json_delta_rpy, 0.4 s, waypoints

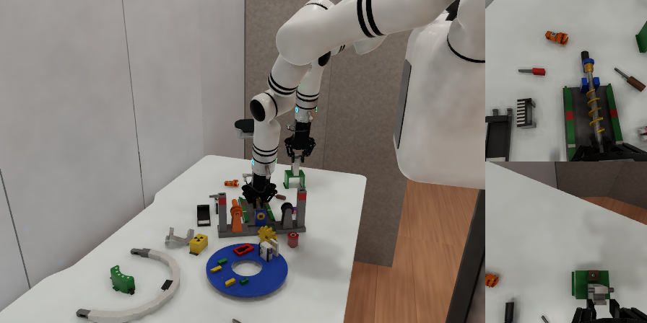R 323 -299 105, 11 -23 -97, -91 -41 -1, 25. L 383 -92 42, 18 -36 -92, -89 -45 0, 13. Camera 117 763 515, 32 -88 -37, -94 -34 0

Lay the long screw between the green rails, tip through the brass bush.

{"right": {"position": {"x": 0.1, "y": 0.1, "z": 0.0}, "rotation": {"roll": 0.0, "pitch": -0.1, "yaw": 0.1}, "grip": 0.38}, "left": {"position": {"x": 2.3, "y": 1.4, "z": -0.4}, "rotation": {"roll": -0.1, "pitch": 0.0, "yaw": 0.1}, "grip": 0.00}}
